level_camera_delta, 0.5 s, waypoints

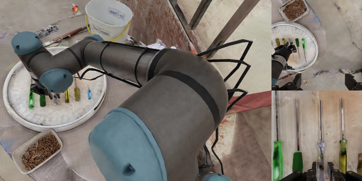R -254 720 367, 1 100 -1, 97 0 24, 26. L -422 348 197, -12 88 46, -97 0 -25, 87. Camera 759, 11 86 50, 99 -13 0

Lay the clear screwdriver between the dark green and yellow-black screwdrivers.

R500380500501499500542 L500500500500500500501
